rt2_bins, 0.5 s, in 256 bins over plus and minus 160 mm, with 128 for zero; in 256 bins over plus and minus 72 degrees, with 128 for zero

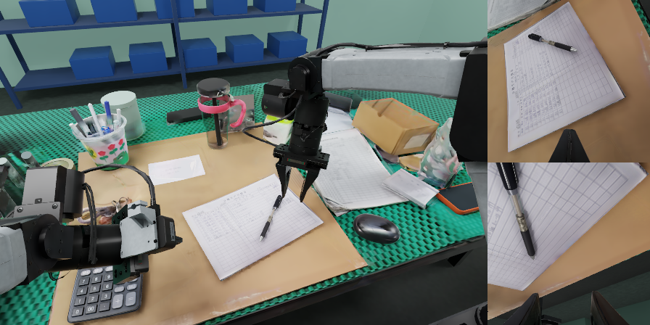R 300 -86 114, -30 25 -92, -64 -77 0, 34. L 251 159 120, 21 -82 -53, -91 4 -42, 0. Camera -48 128 512, 74 -23 -63, -30 -96 0

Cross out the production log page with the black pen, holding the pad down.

1 128 128 128 128 128 128 166 128 128 128 128 128 128 255
